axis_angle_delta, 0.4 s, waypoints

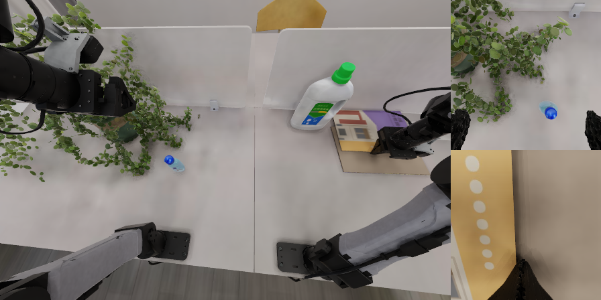R 341 -485 18, 6 0 -100, -100 2 -6, 1. L 276 271 303, 48 -2 -88, -2 -100 1, 94. Camera 65 -3 549, 43 8 -90, 8 -100 -5

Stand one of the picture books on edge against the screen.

right position: 2.6 -0.2 4.5; rotation: 0.03 -1.00 0.07 9.0; gripper: 0.2
left position: 0.0 0.0 0.0
